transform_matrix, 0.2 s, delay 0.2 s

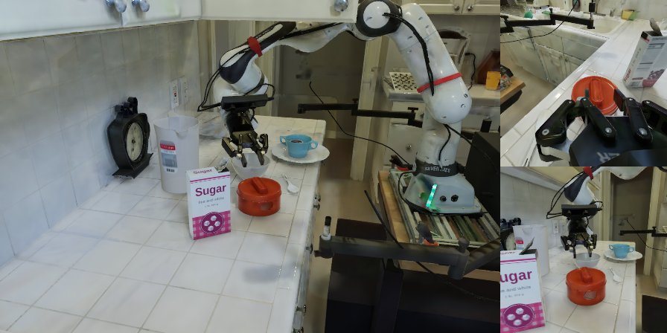R 545 227 114, -43 78 -46, 88 48 0, 48. Camera 393 1181 523, 15 -90 -40, -99 -17 1
matrix: -0.216 0.878 -0.426 0.545 0.401 0.478 0.782 0.227 0.890 -0.002 -0.455 0.114; gripper: 0.048

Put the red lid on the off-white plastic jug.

matrix: -0.210 0.884 -0.418 0.521 0.395 0.468 0.790 0.269 0.894 0.001 -0.448 0.086
